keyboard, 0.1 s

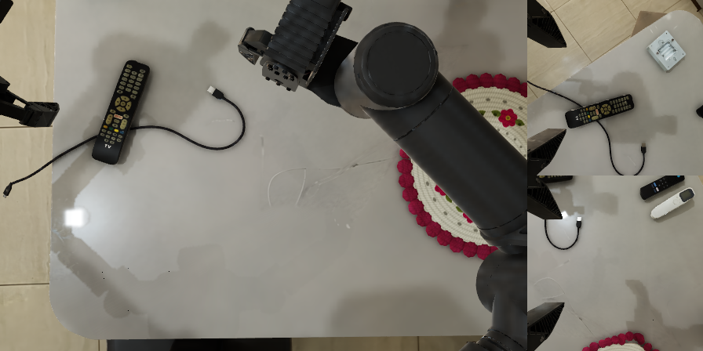R 71 670 177, 4 100 8, 89 0 -45, 108. L -329 687 159, 12 98 17, 82 0 -57, 108. Camera 902, 4 100 4, 100 -4 0

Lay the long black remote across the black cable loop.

R> d1 s3 e3
